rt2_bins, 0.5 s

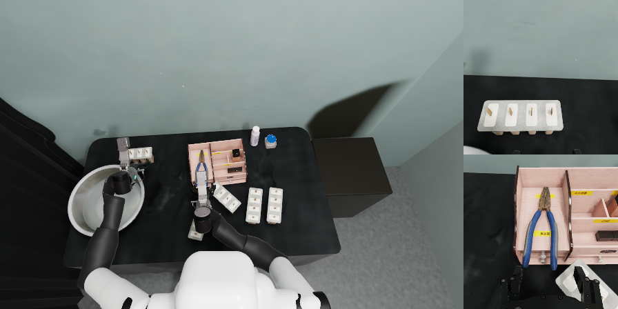R 469 102 148, 76 9 -64, 11 -99 -1, 72. L 595 413 148, 70 7 -71, 9 -100 0, 72. Camera 54 -21 1227, 47 -1 -88, -2 -100 0

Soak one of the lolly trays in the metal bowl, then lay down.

0 130 139 121 127 129 116 0 128 129 128 128 128 128 0
